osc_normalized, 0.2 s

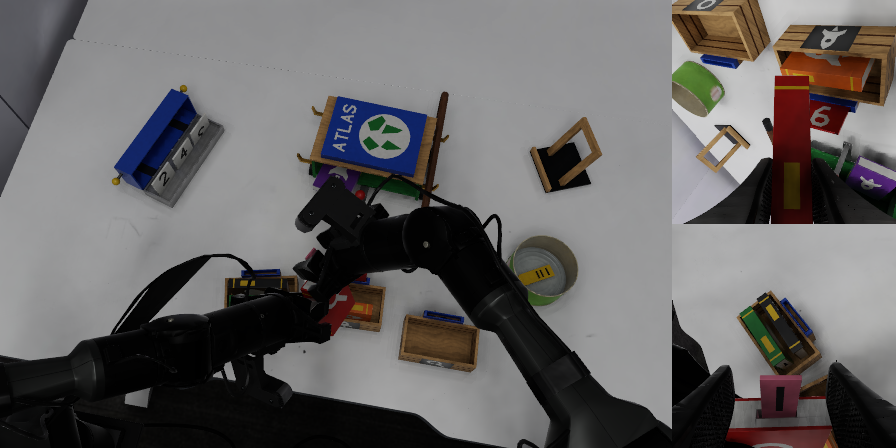R 278 37 222, 6 63 -78, 91 -36 -22, 46. L 226 30 173, 50 -50 -71, 22 87 -45, 20. Camera 30 -37 944, 38 7 -92, 19 -98 0

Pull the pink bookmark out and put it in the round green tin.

[0.001, 0.012, -0.014, 0.000, 0.000, 0.000, 0.09, 0.000, 0.000, 0.000, 0.000, 0.000, 0.000, 1.00]
